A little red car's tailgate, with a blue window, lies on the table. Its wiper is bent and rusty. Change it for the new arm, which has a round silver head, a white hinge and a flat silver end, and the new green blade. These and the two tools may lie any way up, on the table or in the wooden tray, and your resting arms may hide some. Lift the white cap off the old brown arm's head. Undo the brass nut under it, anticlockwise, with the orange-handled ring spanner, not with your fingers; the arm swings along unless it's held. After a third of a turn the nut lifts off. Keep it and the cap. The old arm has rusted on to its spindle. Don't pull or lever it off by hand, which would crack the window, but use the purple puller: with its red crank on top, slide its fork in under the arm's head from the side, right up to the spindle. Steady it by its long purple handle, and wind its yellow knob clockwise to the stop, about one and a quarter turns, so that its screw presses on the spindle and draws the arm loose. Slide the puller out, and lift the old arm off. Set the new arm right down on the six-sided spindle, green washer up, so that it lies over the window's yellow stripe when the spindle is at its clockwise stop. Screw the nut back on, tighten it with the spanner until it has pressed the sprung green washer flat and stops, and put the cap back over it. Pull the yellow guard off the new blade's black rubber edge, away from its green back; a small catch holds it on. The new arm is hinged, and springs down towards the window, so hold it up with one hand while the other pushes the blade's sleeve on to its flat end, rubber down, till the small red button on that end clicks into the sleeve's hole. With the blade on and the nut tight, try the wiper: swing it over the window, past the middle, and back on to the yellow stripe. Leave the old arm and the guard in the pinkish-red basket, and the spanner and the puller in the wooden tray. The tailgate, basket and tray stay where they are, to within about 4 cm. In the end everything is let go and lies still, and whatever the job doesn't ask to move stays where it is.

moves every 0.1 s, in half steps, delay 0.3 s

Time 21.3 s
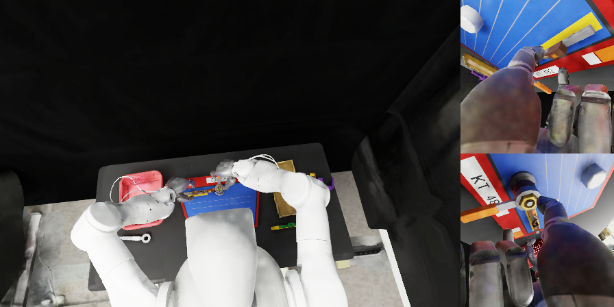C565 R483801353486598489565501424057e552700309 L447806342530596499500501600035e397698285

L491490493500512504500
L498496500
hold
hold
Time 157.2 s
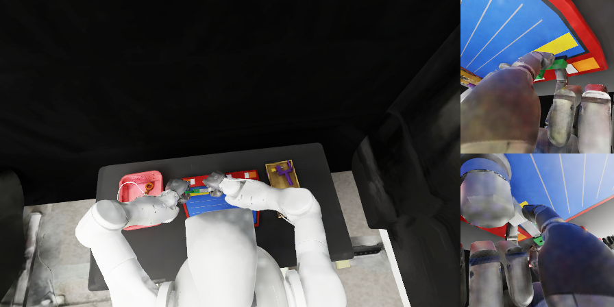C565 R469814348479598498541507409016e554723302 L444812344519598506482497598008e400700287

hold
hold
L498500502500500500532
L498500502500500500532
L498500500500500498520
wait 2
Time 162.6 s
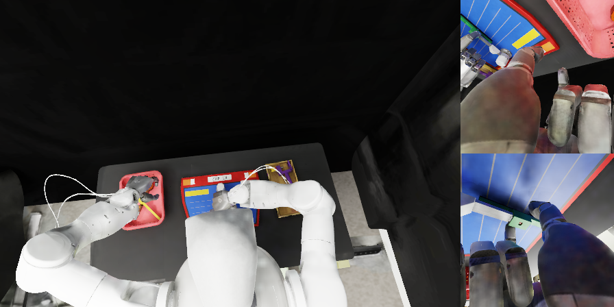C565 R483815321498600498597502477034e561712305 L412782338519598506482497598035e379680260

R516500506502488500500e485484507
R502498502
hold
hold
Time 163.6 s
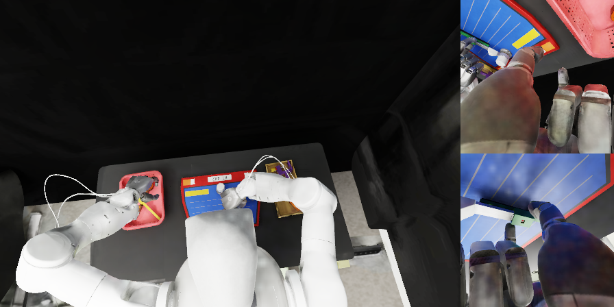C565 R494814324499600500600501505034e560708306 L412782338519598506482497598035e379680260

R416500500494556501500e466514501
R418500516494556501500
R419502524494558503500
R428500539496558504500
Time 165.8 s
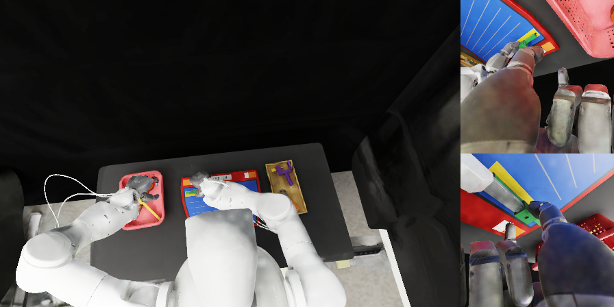C565 R453815349486599497527501404034e536727298 L412782338519598506482497598035e379680260

R522428502
R532416505
R539414510
R541414510
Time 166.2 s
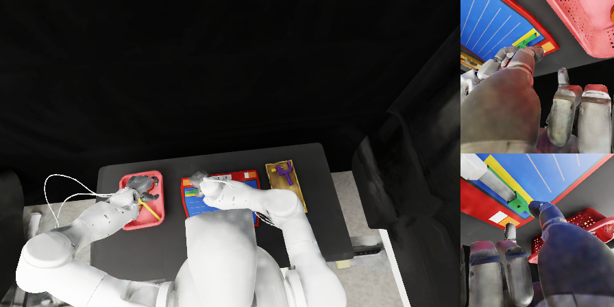C565 R453808347486599497527501404034e540724301 L412782338519598506482497598035e379680260

R531436507
R522460506
R510482503
R504496502
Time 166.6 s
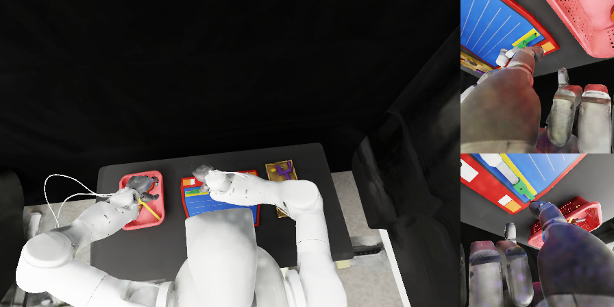C565 R460790348486599497527501404034e553714306 L412782338519598506482497598035e379680260

hold
hold
hold
hold
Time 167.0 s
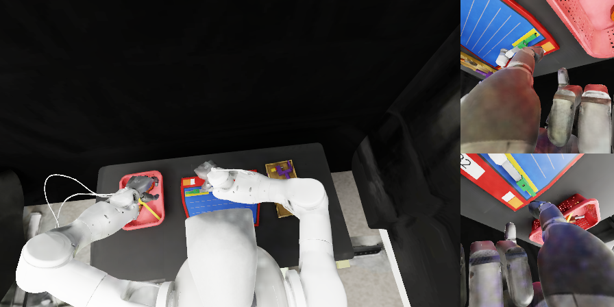C565 R463785348486599497527501404034e557711306 L412782338519598506482497598035e379680260

hold
hold
hold
hold
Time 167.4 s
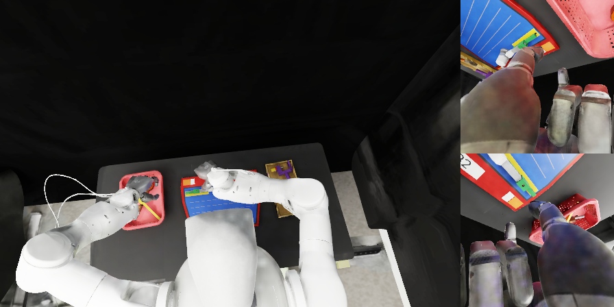C565 R463785348486599497527501404034e557711306 L412782338519598506482497598035e379680260

hold
hold
hold
hold
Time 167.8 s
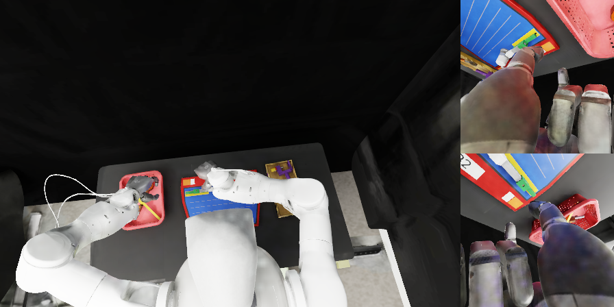C565 R463785348486599497527501404034e557711306 L412782338519598506482497598035e379680260

done
